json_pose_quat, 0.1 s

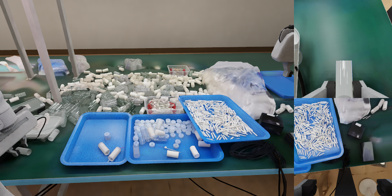R 324 -391 302, -3 0 -100, 0 -100 0, 78. L 231 501 19, -4 -18 -98, -99 11 2, 20. Camera -168 14 498, 85 7 -52, 8 -100 0
{"right": {"position": [0.324, -0.391, 0.302], "rotation": [0.002, 1.000, 0.002, -0.015], "gripper": 0.078}, "left": {"position": [0.231, 0.501, 0.019], "rotation": [0.078, 0.665, -0.741, 0.055], "gripper": 0.020}}

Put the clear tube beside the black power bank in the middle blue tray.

{"left": {"position": [0.234, 0.491, 0.051], "rotation": [0.079, 0.659, -0.746, 0.056], "gripper": 0.019}}
